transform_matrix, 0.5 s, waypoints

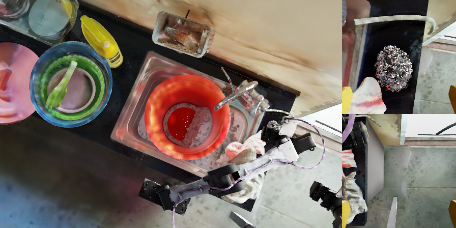R 270 -275 489, 46 -1 -89, 1 -100 1, 93. L 431 -100 259, 47 6 -88, 16 -99 3, 93. Camera 141 263 1675, 13 5 -99, 40 -92 0
right matrix: 0.886 0.006 0.464 0.270 0.010 -1.000 -0.006 -0.275 0.464 0.010 -0.886 0.489; gripper: 0.093
left matrix: 0.865 0.164 0.474 0.431 0.157 -0.986 0.055 -0.100 0.476 0.027 -0.879 0.259; gripper: 0.093

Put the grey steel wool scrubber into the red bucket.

left matrix: 0.871 0.166 0.462 0.450 0.143 -0.986 0.085 -0.089 0.470 -0.008 -0.883 0.194
